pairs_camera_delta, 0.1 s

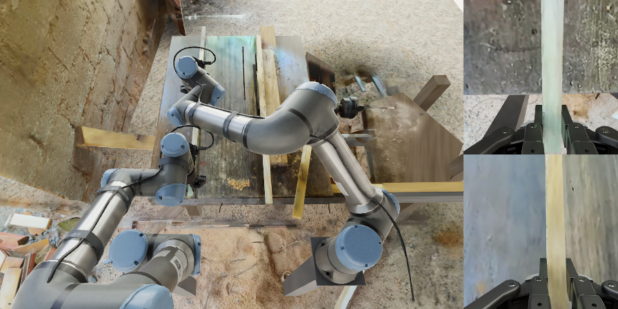R -152 -273 1282, 1 10 100, 100 0 -1, 18. L -153 126 1049, 2 50 87, 100 0 -2, 18. Camera 1043, -1 -50 -86

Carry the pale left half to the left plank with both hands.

R: position x=-10 y=+1 z=+2 rotation rx=-0.1 ry=+0.2 rz=-0.6 grip=-18 | L: position x=-11 y=+2 z=+1 rotation rx=+0.0 ry=-0.3 rz=-0.4 grip=-18
